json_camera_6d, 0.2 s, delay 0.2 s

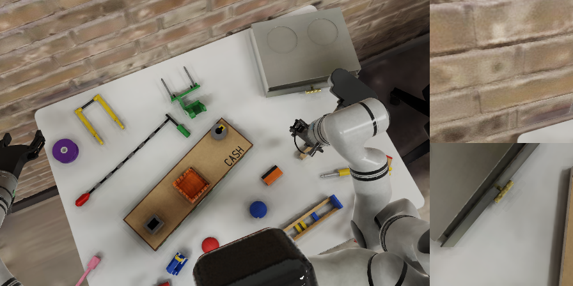R 202 -12 945, -6 6 100, 79 62 1, 31. L -426 -11 907, -9 -61 78, 99 -9 3, 62. Camera 990, 0 -27 -96
{"right": {"position": [0.202, -0.012, 0.945], "rotation": [0.613, -0.786, 0.081, 0.788, 0.615, 0.007], "gripper": 0.031}, "left": {"position": [-0.426, -0.011, 0.907], "rotation": [-0.053, -0.783, -0.620, 0.995, -0.095, 0.034], "gripper": 0.062}}

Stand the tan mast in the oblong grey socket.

{"right": {"position": [0.203, 0.035, 0.957], "rotation": [0.744, -0.661, 0.100, 0.668, 0.726, -0.165], "gripper": 0.030}, "left": {"position": [-0.426, -0.011, 0.907], "rotation": [-0.053, -0.783, -0.620, 0.995, -0.095, 0.034], "gripper": 0.062}}
